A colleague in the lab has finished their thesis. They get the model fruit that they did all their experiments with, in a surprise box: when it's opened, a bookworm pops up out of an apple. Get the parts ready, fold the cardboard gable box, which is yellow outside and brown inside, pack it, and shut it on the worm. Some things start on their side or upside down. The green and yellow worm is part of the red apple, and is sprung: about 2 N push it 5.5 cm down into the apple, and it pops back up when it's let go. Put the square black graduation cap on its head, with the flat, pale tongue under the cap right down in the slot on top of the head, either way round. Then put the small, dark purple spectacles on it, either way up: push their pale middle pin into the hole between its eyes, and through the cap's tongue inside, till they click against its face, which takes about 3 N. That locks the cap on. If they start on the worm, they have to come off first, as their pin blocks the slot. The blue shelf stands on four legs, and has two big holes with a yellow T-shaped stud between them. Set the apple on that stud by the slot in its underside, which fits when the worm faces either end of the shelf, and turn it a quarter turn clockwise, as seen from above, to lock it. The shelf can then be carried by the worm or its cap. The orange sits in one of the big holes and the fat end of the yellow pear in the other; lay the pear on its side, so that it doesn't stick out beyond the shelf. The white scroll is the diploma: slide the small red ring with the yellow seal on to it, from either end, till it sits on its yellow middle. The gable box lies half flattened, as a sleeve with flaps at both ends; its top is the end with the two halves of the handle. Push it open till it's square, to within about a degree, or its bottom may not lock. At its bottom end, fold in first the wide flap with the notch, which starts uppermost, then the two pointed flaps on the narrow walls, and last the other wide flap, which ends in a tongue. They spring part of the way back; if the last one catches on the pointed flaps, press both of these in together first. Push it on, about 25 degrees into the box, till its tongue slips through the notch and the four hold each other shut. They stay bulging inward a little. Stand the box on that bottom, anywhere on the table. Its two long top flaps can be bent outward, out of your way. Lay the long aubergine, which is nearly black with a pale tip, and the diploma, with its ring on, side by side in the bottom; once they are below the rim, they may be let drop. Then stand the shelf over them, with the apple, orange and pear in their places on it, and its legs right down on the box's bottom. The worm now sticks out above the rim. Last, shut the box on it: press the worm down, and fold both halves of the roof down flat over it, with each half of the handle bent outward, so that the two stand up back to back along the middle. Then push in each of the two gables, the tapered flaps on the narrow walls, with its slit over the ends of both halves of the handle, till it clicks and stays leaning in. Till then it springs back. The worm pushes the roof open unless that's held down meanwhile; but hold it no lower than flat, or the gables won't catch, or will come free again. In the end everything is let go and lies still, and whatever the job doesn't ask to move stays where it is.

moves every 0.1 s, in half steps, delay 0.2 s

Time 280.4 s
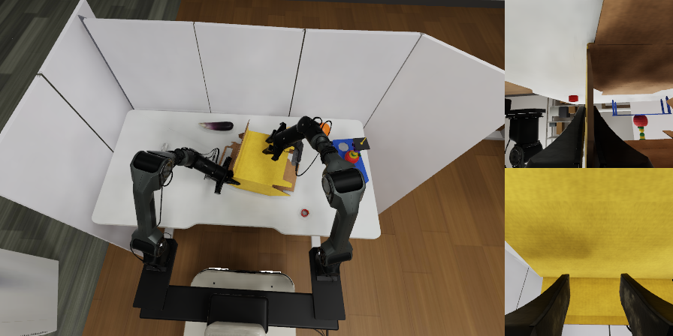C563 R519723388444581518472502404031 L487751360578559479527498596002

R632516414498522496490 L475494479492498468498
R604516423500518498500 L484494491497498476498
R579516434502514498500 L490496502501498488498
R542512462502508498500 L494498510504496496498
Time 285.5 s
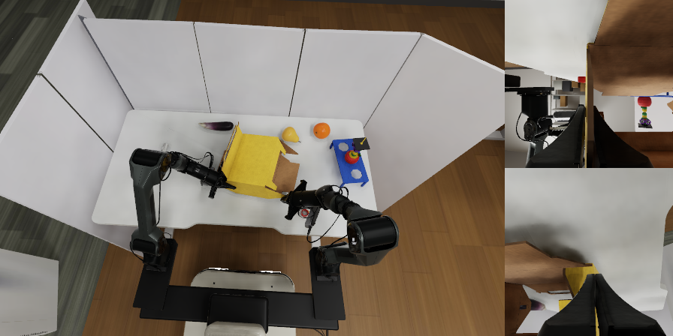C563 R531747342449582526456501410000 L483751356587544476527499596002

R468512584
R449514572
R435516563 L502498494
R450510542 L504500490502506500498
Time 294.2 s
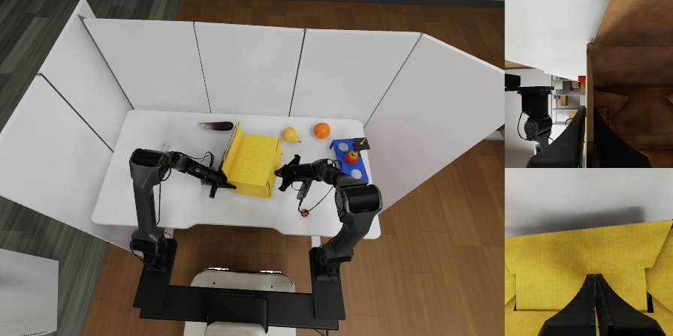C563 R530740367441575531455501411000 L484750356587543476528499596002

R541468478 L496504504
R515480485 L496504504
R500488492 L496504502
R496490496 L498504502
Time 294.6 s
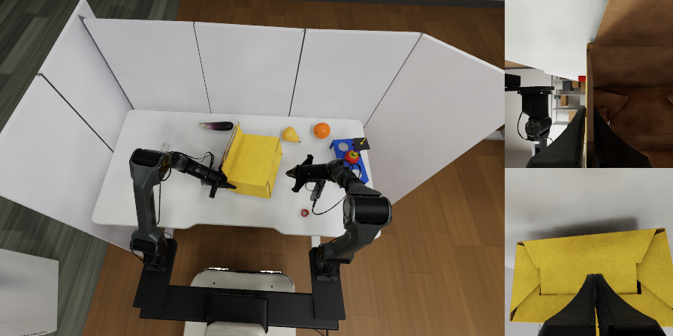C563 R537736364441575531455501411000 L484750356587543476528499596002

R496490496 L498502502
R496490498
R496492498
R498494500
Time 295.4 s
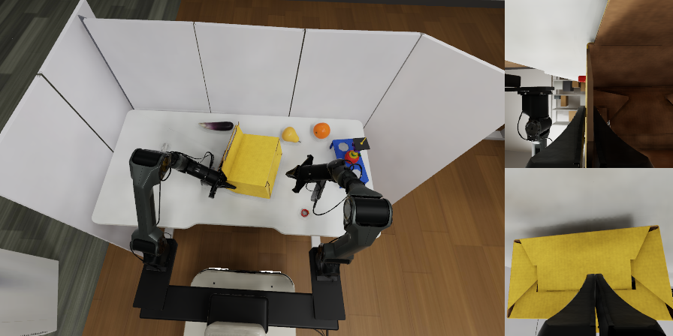C563 R537735363440574530456500410000 L484750356587544476528499596002

R524480505 L488490509510506506498
R550462508500500498500 L479480515522514509498
R583432510 L467476526539524514498
R603412509 L466472536553534516498
R572420501507484484500 L466466542561540515498
R534436490514468467500 L464460544563542517498
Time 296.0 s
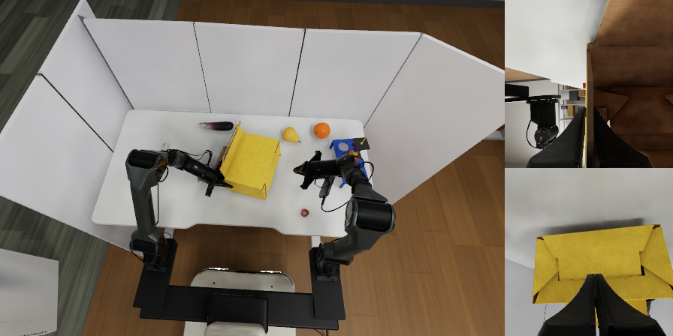C563 R548725366441574531456501410000 L479749358580554474537489592002

R501460488520454455500 L466452546563542517498
R489472488524448449500 L468446548563542517498
R484480491526446447500 L472444549563544517498
R482482493529446445500 L476444549565544519498
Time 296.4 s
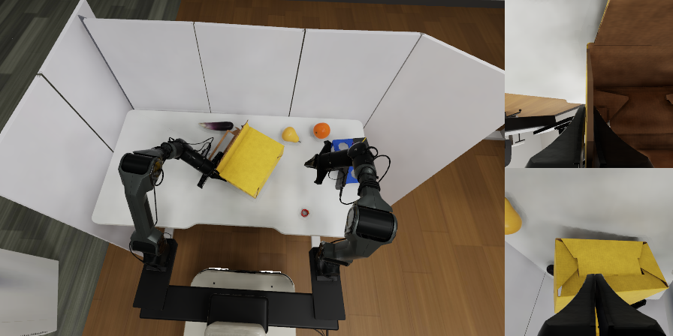C563 R552716364451583526477517404000 L472744364568569476558468575002

R482482499531446444500 L480444551565544519498
R482482503533444444500 L484444549565544519498
R482482507535444444500 L490446549565544517498
R482480507535444444500 L492448548565544517498
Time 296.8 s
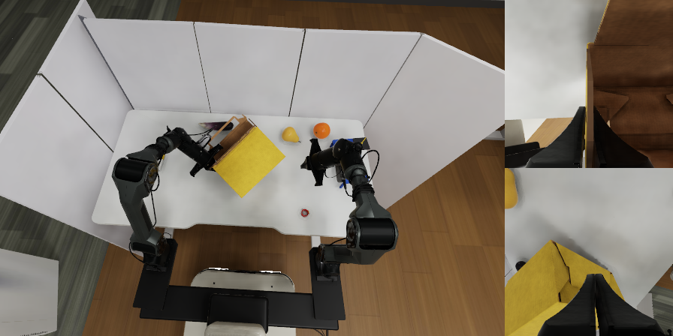C563 R547714361468592524515530406000 L467738371556582486576456548002

R480478509535444444500 L496450550565544517498
R480478509535444444500 L500450550565544519498
R478476509535446446500 L504454548567542519498
R476478509535444446500 L508456546567542517498
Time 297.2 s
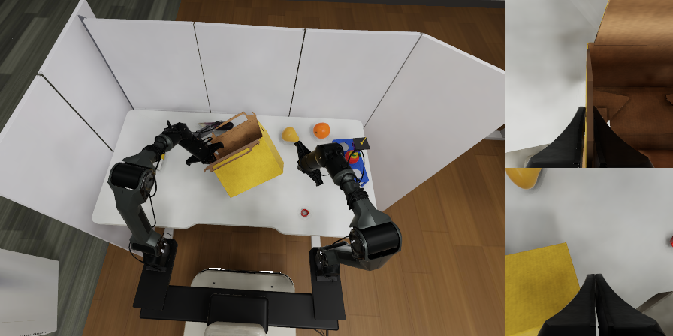C563 R543712359489594532555533423000 L464733377545589499588455515002

R476480505533444446500 L510460540567542517498
R474482503533444446500 L512468533565542519498
R474482503531444446500 L515474527563542519498
R474482503531444446500 L519478527563542519498
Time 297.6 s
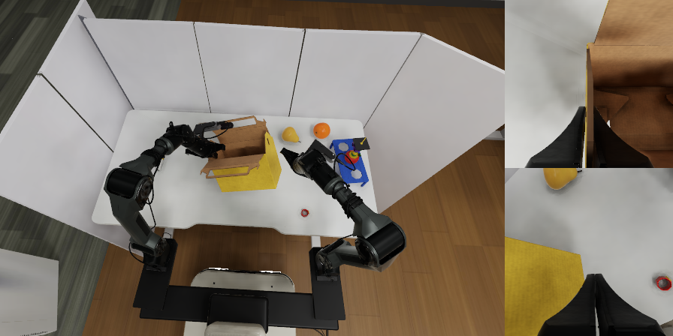C563 R540709359504588547584523450000 L464729382538590520592466481002

R478484501526452455500 L523486521565542519498
R482488501522460463500 L525492519565542517498
R490494500513476477500 L523500515555534513498
R494498502507486488500 L521502515544526508498
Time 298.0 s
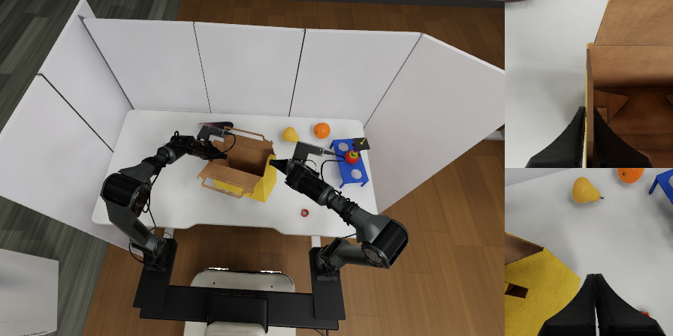C563 R536706359510578561597505477000 L466731384535586538587486452002

R496500502502492494500 L517506513528514503498
R496500500502494496500 L512508509516506499498
R496502500500494496500 L510504506506502500498
R496502500 L510502504
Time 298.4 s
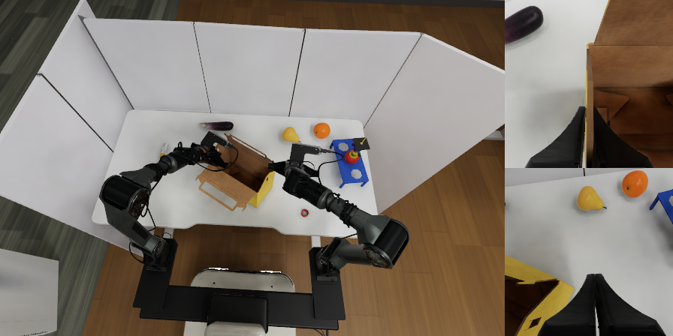C563 R536706359511576564598502481000 L467732385537579549581499441002

L510502502
L510502502
L510502502
L510502502
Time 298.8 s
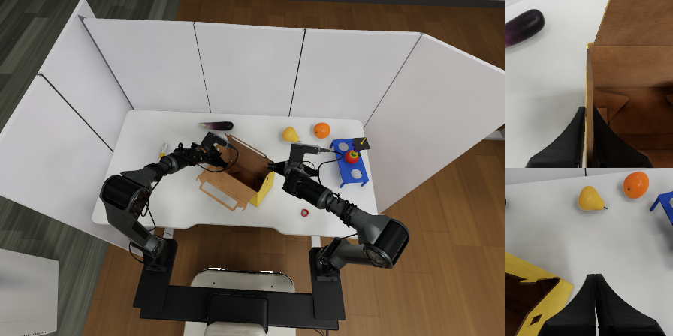C563 R535706359511576564599500483000 L467732386537579549581499441002

L508502502
L506502500
L504502500
hold
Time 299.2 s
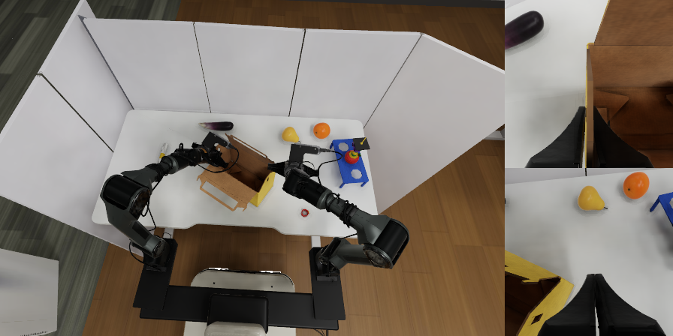C563 R535706359511576564599500483000 L468732386537579550581500441002

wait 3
R491486472
R481470447
R446494463
R416522494502506504500
R396560537502504506500
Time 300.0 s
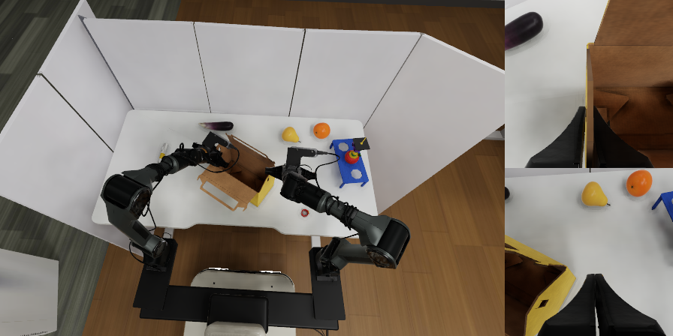C563 R532704353511577563599498485000 L468732386537578550580500441002

R391584563502502506500
R425562572502500508500
R463534570502500508500
R503514564502502506500
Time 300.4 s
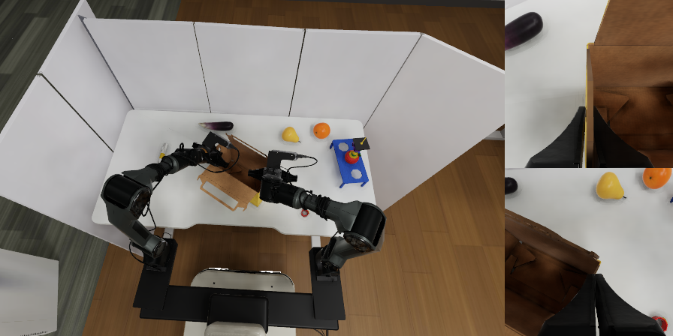C563 R516716360511576564599498485000 L468732386537578550580500440002

R523508561
R527504561
R527504563
R523510561
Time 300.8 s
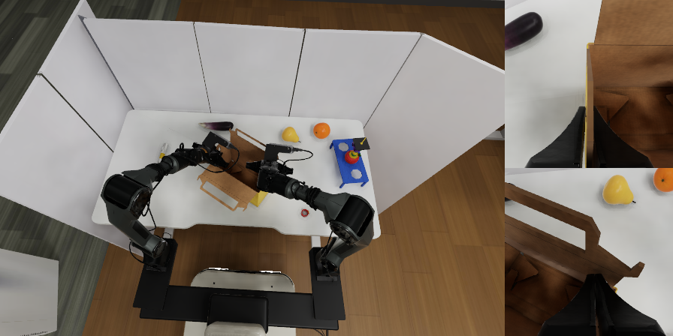C563 R519719369512576563599499483000 L468732386537578550580500440002

R523516561
R516522545
R512524531
R498498542
